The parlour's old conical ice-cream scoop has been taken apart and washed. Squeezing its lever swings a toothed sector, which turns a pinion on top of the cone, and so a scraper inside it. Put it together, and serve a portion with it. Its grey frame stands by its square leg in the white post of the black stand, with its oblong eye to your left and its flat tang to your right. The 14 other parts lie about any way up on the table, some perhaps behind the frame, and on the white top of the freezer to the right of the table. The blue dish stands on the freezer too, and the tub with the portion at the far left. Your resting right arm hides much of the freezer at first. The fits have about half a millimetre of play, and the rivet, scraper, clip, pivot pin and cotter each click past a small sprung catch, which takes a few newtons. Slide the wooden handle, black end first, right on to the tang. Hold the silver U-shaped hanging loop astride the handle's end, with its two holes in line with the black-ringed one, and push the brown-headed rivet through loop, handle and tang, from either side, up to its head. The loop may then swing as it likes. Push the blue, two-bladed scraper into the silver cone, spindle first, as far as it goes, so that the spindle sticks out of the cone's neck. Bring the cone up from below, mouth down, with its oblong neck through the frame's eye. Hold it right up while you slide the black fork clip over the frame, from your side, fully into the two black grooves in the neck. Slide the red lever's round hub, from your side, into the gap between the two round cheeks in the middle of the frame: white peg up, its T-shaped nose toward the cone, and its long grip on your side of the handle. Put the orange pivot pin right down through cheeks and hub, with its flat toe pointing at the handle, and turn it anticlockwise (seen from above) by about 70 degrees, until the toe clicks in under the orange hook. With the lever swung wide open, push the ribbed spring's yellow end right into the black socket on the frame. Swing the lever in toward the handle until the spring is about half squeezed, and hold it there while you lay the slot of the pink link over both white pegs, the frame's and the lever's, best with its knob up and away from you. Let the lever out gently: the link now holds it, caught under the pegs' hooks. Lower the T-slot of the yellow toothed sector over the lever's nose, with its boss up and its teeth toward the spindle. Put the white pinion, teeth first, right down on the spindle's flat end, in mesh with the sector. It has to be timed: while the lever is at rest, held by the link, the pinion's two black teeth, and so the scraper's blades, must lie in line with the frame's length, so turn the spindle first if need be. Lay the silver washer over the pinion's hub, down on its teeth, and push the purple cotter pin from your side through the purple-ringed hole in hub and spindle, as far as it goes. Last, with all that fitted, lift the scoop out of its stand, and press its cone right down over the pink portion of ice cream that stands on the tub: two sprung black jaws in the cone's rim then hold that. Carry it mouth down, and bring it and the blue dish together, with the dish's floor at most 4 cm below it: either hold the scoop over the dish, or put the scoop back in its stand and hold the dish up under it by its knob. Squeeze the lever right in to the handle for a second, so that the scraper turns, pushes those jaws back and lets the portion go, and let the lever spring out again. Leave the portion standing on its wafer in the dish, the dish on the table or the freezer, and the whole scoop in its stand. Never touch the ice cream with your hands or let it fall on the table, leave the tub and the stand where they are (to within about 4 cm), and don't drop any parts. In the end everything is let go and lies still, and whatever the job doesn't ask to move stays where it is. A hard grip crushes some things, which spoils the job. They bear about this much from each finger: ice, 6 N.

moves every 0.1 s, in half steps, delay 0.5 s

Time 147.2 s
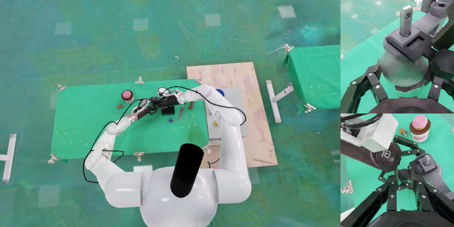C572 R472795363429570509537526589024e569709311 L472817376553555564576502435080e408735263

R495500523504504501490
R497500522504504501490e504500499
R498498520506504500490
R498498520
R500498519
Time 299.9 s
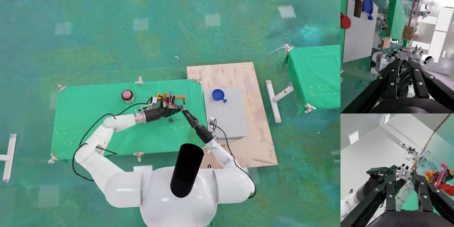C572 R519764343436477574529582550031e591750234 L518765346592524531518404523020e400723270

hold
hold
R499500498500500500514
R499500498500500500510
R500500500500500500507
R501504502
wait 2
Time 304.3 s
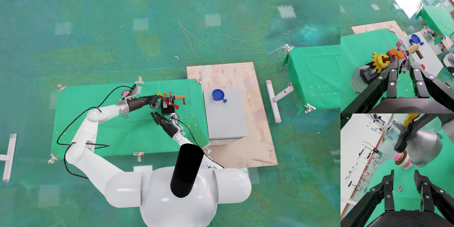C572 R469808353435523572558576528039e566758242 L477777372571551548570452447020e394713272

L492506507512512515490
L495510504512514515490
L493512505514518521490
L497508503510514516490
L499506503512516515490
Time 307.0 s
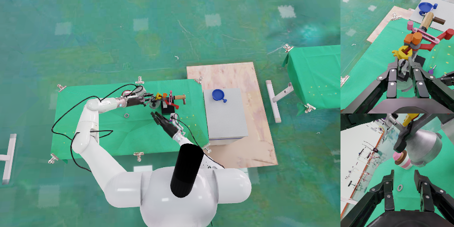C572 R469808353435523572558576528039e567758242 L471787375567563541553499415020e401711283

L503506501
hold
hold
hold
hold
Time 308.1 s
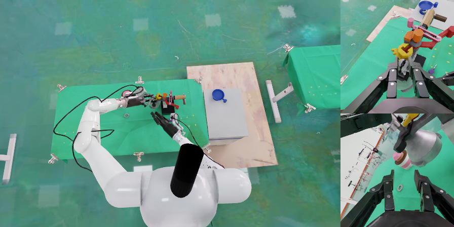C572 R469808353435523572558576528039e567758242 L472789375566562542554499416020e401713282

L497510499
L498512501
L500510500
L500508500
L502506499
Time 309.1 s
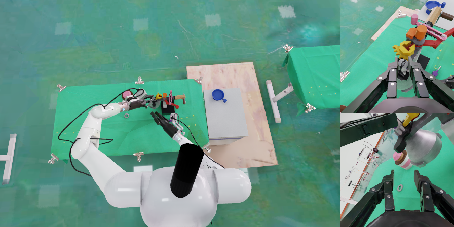C572 R469808353435523572558576528039e567758242 L471792375563561547559501419020e399715276

L499502498498500501507
hold
hold
hold
hold
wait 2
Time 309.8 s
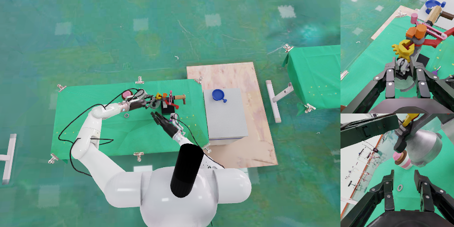C572 R469808353435523572558576528039e567758242 L471793375563562547559501419029e399716276

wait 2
L495494498
L489488493
L478478486
L472470480
L457490481490492501526
L447514481475486502526
L442532480479486505517
L442538485486486507500
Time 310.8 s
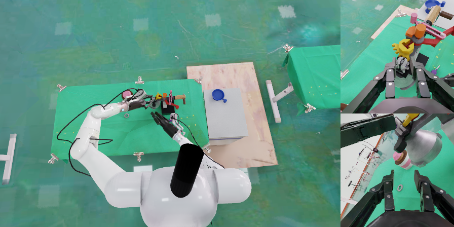C572 R469808353435523572558576528039e567758242 L469791373563562546559500419029e397714276

L445544481486488509500
L446542485488488508500
L442544487490488508500
L445544488493488509500
L446546485493488509500
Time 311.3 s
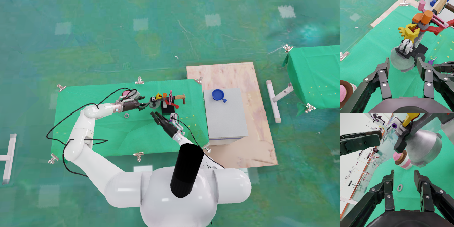C572 R469808353435523572558576528039e567758242 L457795368557570543567491427054e394709274

L448546485493488509500
L449546486492488507500
L447546487494488508500
L447548487494486508500
L452548485493488509500
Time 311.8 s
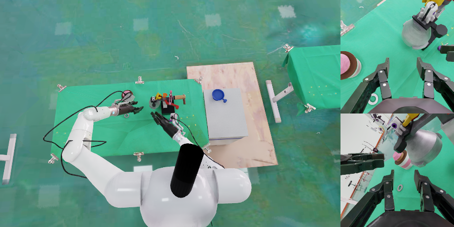C572 R469808353435523572558576528039e567758242 L444806365547578542575490435054e393709272

L449548488495486510500
L452550490495486510500
L457548486494488508500
L455548493494486508500
L459548493497484510500
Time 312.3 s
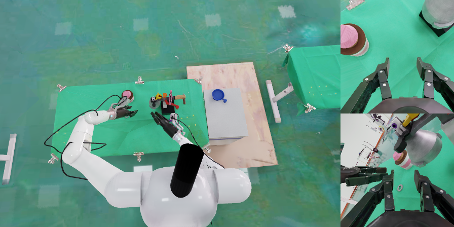C572 R469808353435523572558576528039e567758242 L431818361536584541583491445054e392711270

L466544493497486510500
L476532493498492507500
L483526500498492505500
L487524498497490503500
L492520501499492503500
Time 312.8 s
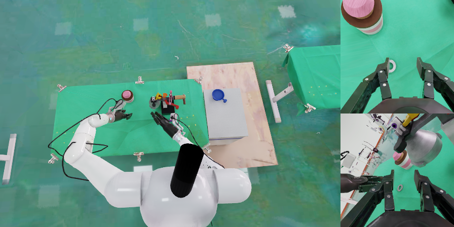C572 R469808353435523572558576528039e567758242 L418831359523588542591496458054e393713270

L492516503499492503500
L494516500499494503500
L494514500499496503500
L492512503499494503500
L494514500499494503500
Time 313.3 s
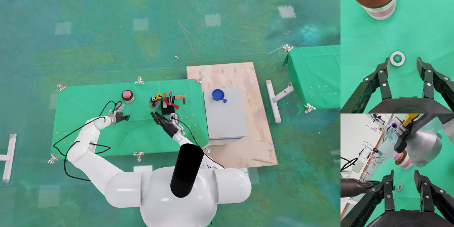C572 R469808353435523572558576528039e567758242 L414837358516590541594499466054e395715271

L499508503
hold
hold
hold
hold
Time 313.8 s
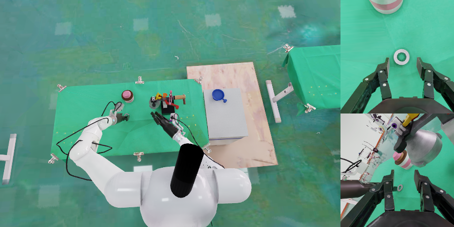C572 R469808353435523572558576528039e567758242 L412841358511591541596500472054e397717272

L501512504500498500500
L503520508
L505518509
L506512511501498497500
L505512509
L505512507
L505508507500498500500
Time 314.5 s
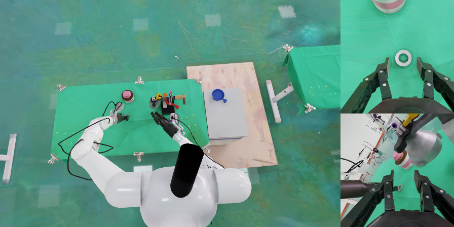C572 R469808353435523572558576528039e567758242 L411844358510591541596501473054e398718273

L505508507
L505510507
L503506508
L504500505502500499460
L503498503502500499460
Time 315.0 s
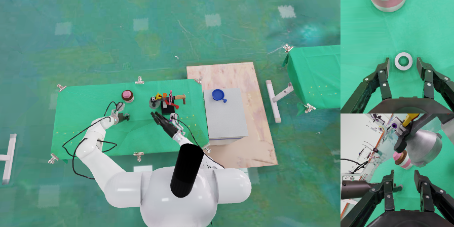C572 R469808353435523572558576528039e567758242 L412847360510591541597500475054e402721275

L503498501500500500460
L498498501500500500464
L498500501500500500464
L500500500499500498464
hold
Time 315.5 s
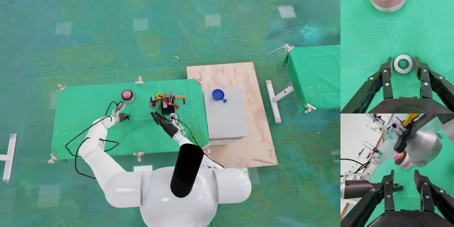C572 R469808353435523572558576528039e567758242 L413849361510590541597501474037e403722276

L503498501
L503500501
hold
hold
hold
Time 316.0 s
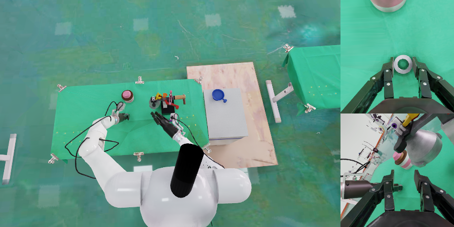C572 R469808353435523572558576528039e567758242 L412849361510591541597501474037e403722276

hold
L504472494490502497490
L509444488479504495490
L518412491476506493490
L533402484478508493490
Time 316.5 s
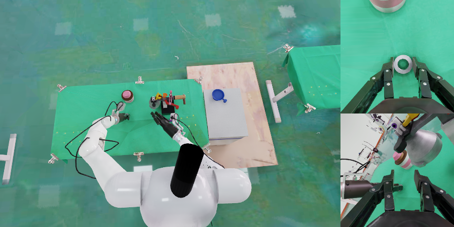C572 R469808353435523572558576528039e567758242 L412848361511591541597500474037e404721277

L549402489483510493490
L551406495488510496490
L558410503492510496490
L565412509497510497490
L567416516501510497490
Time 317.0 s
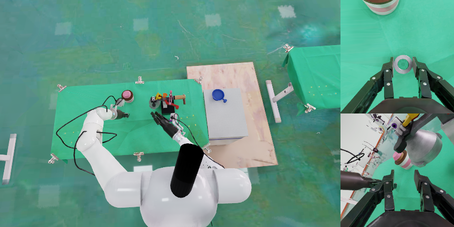C572 R469808353435523572558576528039e567758242 L418833358517595526595491471037e404712284

L571420520503512497490
L574426523506512498490
L578428528508512497490
L582432533512514498490
L582436535514512497490
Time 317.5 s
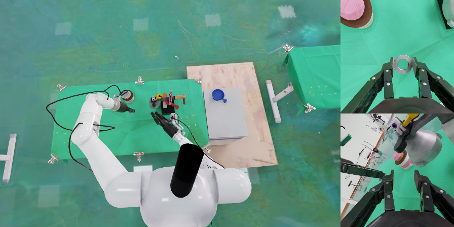C572 R469808353435523572558576528039e567758242 L434810360523595519592485464037e404699291

L575454533515514499490
L557470529513512500490
L544480523511510500490
L536484519509508501490
L528488513509506501490
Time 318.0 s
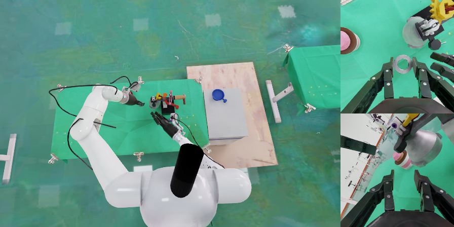C572 R469808353435523572558576528039e567758242 L454792367528593524588486454037e406693295

L521498512508508504490
L514506510506510504490
L513510506506510504490
L511510507506506504490
L512508504504506505490
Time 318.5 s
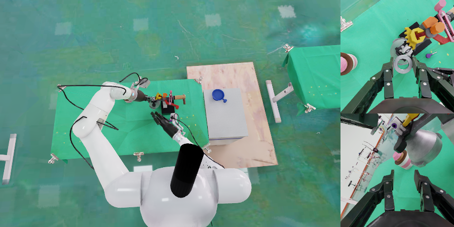C572 R469808353435523572558576528039e567758242 L466786372530591530583491445037e409692298

L512508504504508505490
L513508506506508504490
L508506504503506503490
L502504499
hold
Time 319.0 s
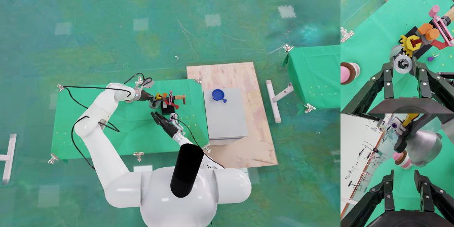C572 R469808353435523572558576528039e567758242 L469787374529590532580496440037e411693299

hold
hold
L500506500503500497490
L500510500506500494490
L496510499506500494490
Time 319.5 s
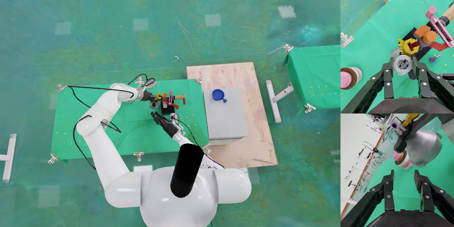C572 R469808353435523572558576528039e567758242 L471788375528590533577499436037e411694299

L495504504505498496490
L498502505
hold
L499500503
L499502503
L499502503
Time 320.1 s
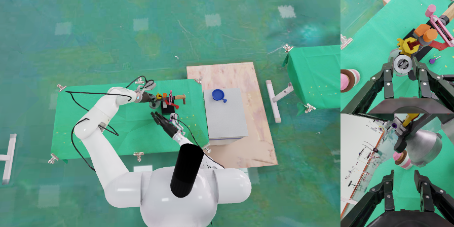C572 R469808353435523572558576528039e567758242 L471790375531588536577499436037e409696296

L499504503
L501506502
L501506502
hold
hold
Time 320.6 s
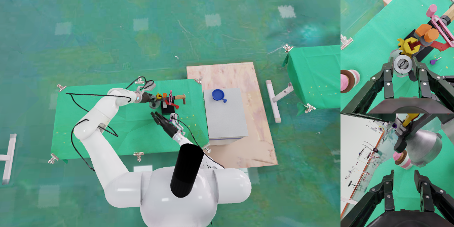C572 R469808353435523572558576528039e567758242 L471791375531588536577499437037e408697296

hold
hold
hold
hold
hold
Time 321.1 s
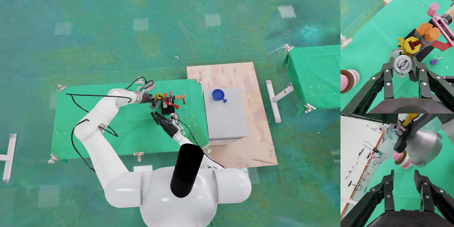C572 R469808353435523572558576528039e567758242 L471792375531588537577499437037e409697296

L500506500499500503490
L500512500496498506490
L499514498496498508490
L499510498
L499510496
L499506498
L501504497
L501504496
L499504496
L499504496
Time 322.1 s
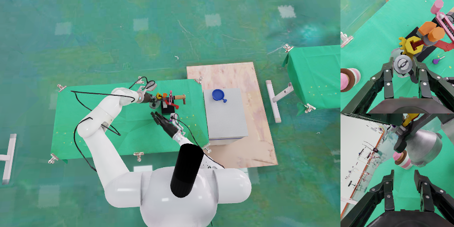C572 R469808353435523572558576528039e567758242 L471794376528589536578501437037e411697298

L499504496
L499504496
L499504496
L499502496
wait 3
L499502498498500501514
L499502498498500501510
L499502498500500500507
L505494507
L500494506
L500494506
L501496504
hold
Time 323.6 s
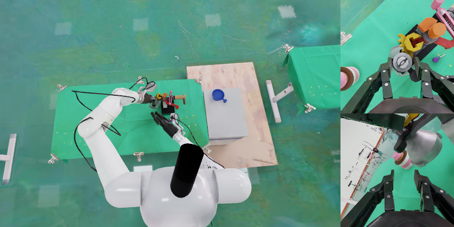C572 R469808353435523572558576528039e567758242 L471796374527590535578501437046e411698298

hold
hold
R497482497508488493500 L497492499
R494466496516476486500 L494482496
R500460500521472480500 L490470489
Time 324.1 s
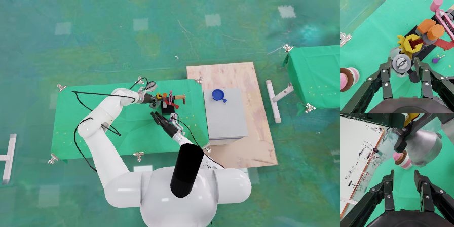C572 R469808353435523572558576528039e569757244 L471795375528589535578501437046e411697297

R504466501522472479500 L488462483
R509466501522472479500 L492476490
R513464502522472477500 L497494497
R519462506524474477500 L501502496
R526468508525474476500 L501502496
R529470509523476475500 L501502496
R531466510523476475500 L501502496
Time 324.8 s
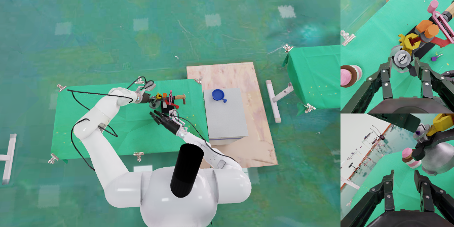C572 R468799352423523559559562553039e583751257 L469788374528589536578501438046e408695296

R539470514525478474500
R546474516525478474500
R545474514525480474500
R550474516524482472500
R554480515524482472500
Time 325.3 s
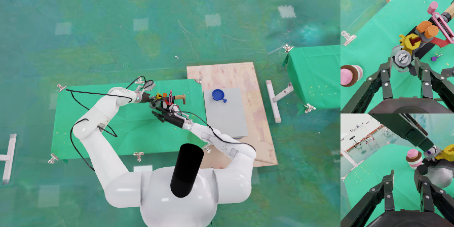C572 R473790353416529546554537576039e597737274 L469788373528589536578501437046e408694296

R560484521526482472500
R562488518524482472500
R562488518524484472500
R564492520526484472500
R566496519526484472500
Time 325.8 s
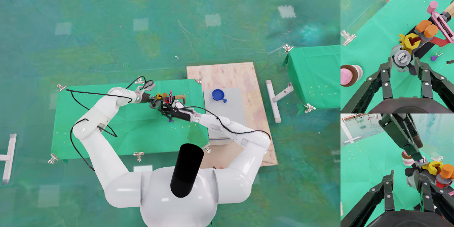C572 R484784356416540538544508589039e607718285 L469789373528589536578501437046e408694296

R569502520524484472500
R569506522525484474500
R567512521525486476500 L509494471491510505493
R562514520524486479500 L518488443484520510493
R541508515516490486500 L520486455487518507495
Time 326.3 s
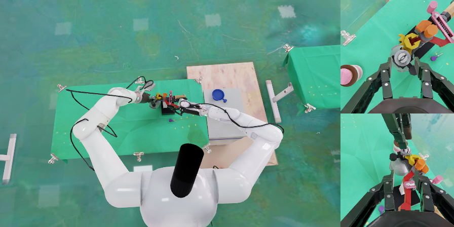C572 R500782361423552536529478593039e613704289 L469789373528589536578501437046e408694297

R533510514516492490500 L516508456487516500500
R529516511518488490500 L517524445486518496500
R539520514517490488500 L524530436485518495500
R522510509511494494500 L516518460492510496500
R514512510511494496500 L513528472496510495500
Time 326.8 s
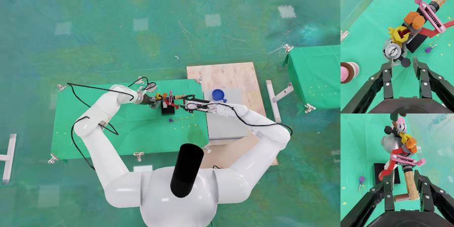C572 R516785366429559538511455589039e616699287 L471787365527593526572499430039e410692298

R515518512518492496500 L516544467495514493500
R515522514520490495500 L515558459493514492500
R508516506512494498500 L511536477496508495500
R498510505509496501500 L510540486500506494500
R494510508513494500500 L515554488504510492500
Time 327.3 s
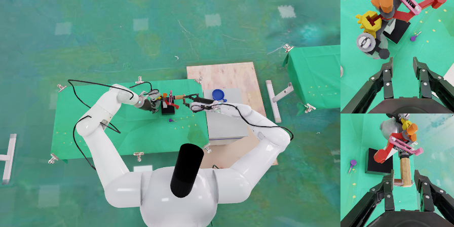C572 R522788369430559541499442581039e616703284 L475793353533593514561491421039e411695299

R495516510513494502500 L512570479501510491500
R493510505509496501500 L509542490502506495500
R488508502502500506500 L514542497505504496500
R485504505503500508500 L520556503511508494500
R484510503501502510500 L520572495508508493500
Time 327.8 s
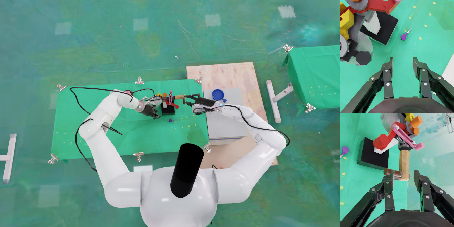C572 R525792372429555544491431572039e615710282 L479807345539592508551485416039e411703296

R485510499500500506500 L515544501505504496500
R486510490 L524540507508504497500
R487510488 L533552516514506497500
R488510489 L534562507512508498500
R487510488 L524540507508506497500
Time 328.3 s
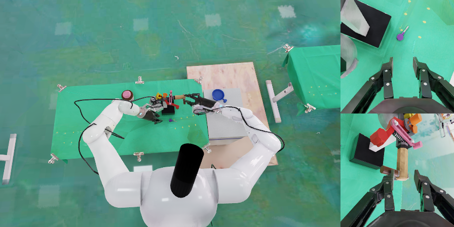C572 R525793375427549548494426567039e613716281 L482821343545589509544487411039e412713291

R487510488 L523528511506504500500
R488510489 L526524514507504502500
R487510488 L529524509506506500500
R487510488 L519522506504506501500
R487510488 L515516507
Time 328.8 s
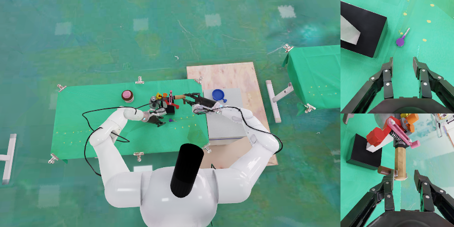C572 R525793376427548548496426568039e612717281 L488833344547587514539493408039e416722289

R487510488 L516510509504502501500
R487510488 L513510508
R487510488 L511512502503504501500
R487510488 L512512504
R487510488 L512510504503502501500
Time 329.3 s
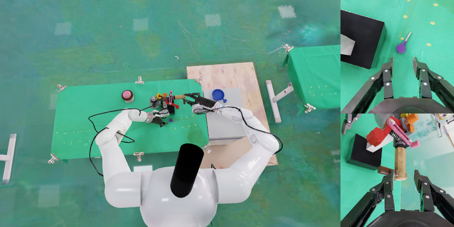C572 R525793376427548548496426568039e612717281 L493839346547587515536497407039e421726289

R487510488 L510506503
R487510488 L504504501
R487510488
R487510488
R487510488
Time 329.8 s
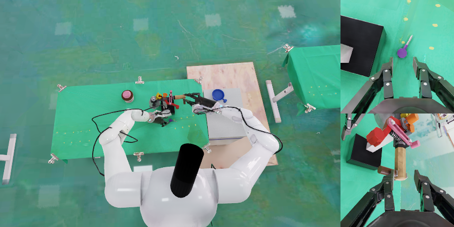C572 R525793376427548548496426568039e612717281 L496841348547587517535499406039e424727290

R487510488
R487510488
R487510488
R487510488
R487510488
R487510488
R487510488
R487510488
R487510488
R487510488 L504510501
R487510488 L510518503
R487510488 L513516500
R487510488 L513512502
R487510488 L510512503
R487510488 L511510502
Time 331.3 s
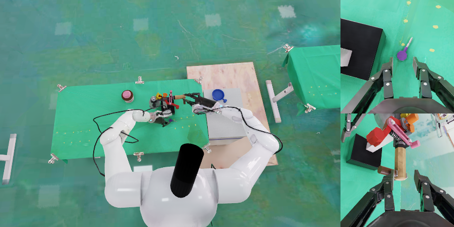C572 R525793376427548548496426568039e612717281 L496842348546587517534501406039e426728290

R487510488 L509506501
R487510488 L509506501
R487510488 L508510504
R487510488 L510506503
R487510488 L506502500499498498461
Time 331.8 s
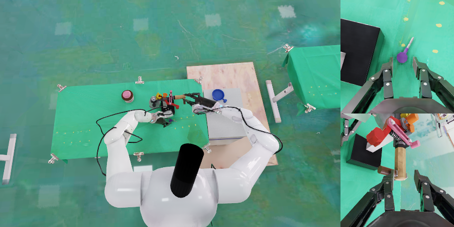C572 R525793376427548548496426568039e612717281 L498847348546587517534500406039e430730290

R487510488 L504498501501500497461
R487510488 L503498501500500500474
R487510488 L500498500500498500480
R487510488 L498500501500500500480
R487510488 L498500501500500500480
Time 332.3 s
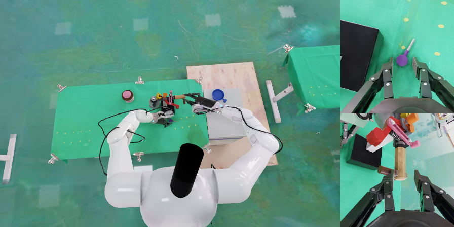C572 R525793376427548548496426568039e612717281 L500848349546587517534500406026e433731290

R487510488
R487510488
R487510488
R487510488
R487510488
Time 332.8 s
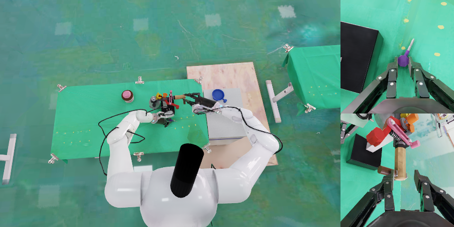C572 R525793376427548548496426568039e612717281 L500848349547587517534500406021e432731290

R487510488
R487510488
R487510488
R487510488
R487510488
R487510488
R487510488
R487510488
R487510488 L500484500497486491490
R487510488 L501466502492474484490
R487510488 L496458501490470482490
R487510488 L498454505489470481490
R487510488 L496456506489470481490
R487510488 L491456505487470481490
R487510488 L491452505487470481490
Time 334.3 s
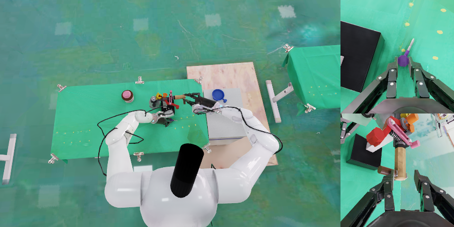C572 R525793376427548548496426568039e612717281 L500845349550585519543495410021e429731288

R487510488 L487452505486470479490
R487510488 L484452503486472479490
R487510488 L480450505484472480490
R487510488 L480450503484472480490
R487510488 L477450502484472480490
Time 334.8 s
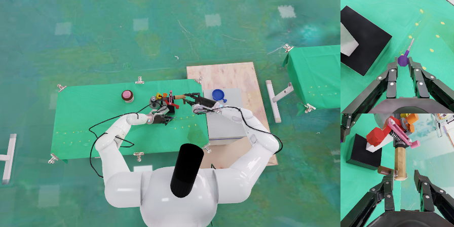C572 R525793376427548548496426568039e612717281 L499833350558578525564476426021e417730282

R487510488 L473452501483472481490
R487510488 L472450506483472481490
R487510488 L472454504483474481490
R487510488 L470456500482474479490
R487510488 L466456501482474479490
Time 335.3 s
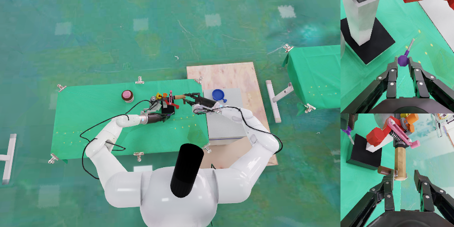C572 R525793376427548548496426568039e612717281 L495821350564571530573455449021e408727275

R487510488 L467458503483474481490
R487510488 L468460505483472481490
R487510488 L470462504483472481490
R487510488 L468466505483474481490
R487510488 L468466507483474481490
